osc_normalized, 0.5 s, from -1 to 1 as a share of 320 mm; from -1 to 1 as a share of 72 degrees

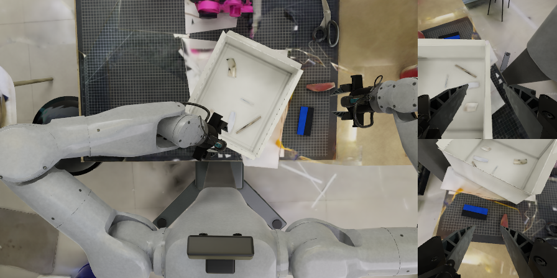R 323 -341 133, -2 41 -91, 100 6 0, 45. L 209 2 133, -21 -44 -87, -90 43 0, 66. Camera 287 4 1049, -8 3 -100, 0 -100 -3

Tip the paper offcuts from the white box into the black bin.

[0.000, 0.000, 0.000, 0.000, 0.000, 0.000, -0.10, 0.012, -0.006, -0.171, 0.007, 0.000, 0.001, -0.33]
